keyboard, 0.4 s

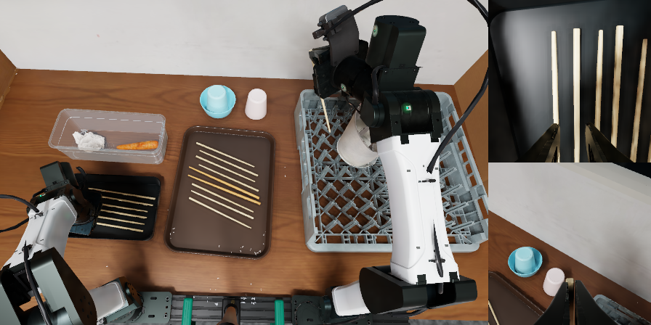R 151 434 438, -39 42 82, 86 -15 49, 3. L -391 814 223, -21 96 17, 17 -13 98, 17. Camera 869, 3 90 43, 100 -3 0

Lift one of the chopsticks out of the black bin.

R> d101 r25 w22 i9 e5 j8 x3 L> x1
